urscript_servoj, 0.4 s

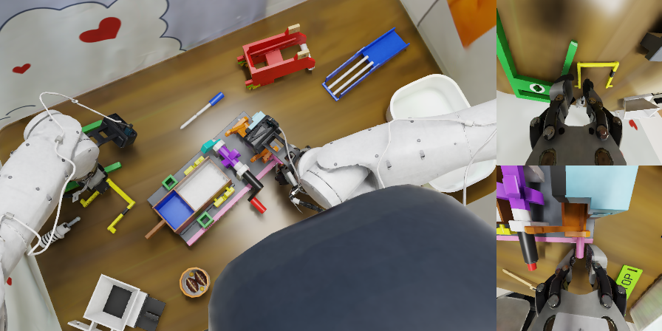R joints -13 -40 -19 -119 -4 53 32, 345 -135 62, 38 13 -91, 37 -93 2, 20. L joints -1 -65 31 -63 8 -26 -56, 476 242 51, -3 8 -100, -92 -40 -1, 16. Camera 179 25 1030, 20 -9 -98, -42 -91 0
servoj([-0.2256, -0.7012, -0.3347, -2.0780, -0.0630, 0.9178, 0.5581]) # right
rq_move(213) # right
servoj([-0.0161, -1.1262, 0.5340, -1.0972, 0.1415, -0.4528, -0.9777]) # left
rq_move(222) # left

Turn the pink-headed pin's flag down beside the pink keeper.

servoj([-0.2675, -0.6002, -0.2743, -2.0588, 0.0241, 0.7193, 0.4958]) # right
rq_move(215) # right
rq_move(223) # left
